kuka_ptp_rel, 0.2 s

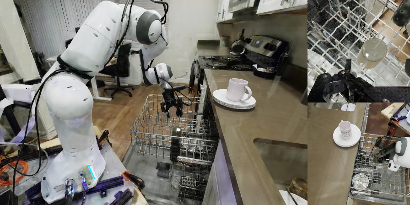R joints 3 41 19 -104 -49 115 -29, 559 83 68, -8 -57 -82, -99 13 1, 86. Camera -31 -491 580, 53 72 -45, 81 -59 0

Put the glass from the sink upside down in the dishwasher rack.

PTP_REL {A1 0.98, A2 -1.08, A3 0.58, A4 1.19, A5 1.54, A6 -2.13, A7 -0.74}
GRIP(88.8)
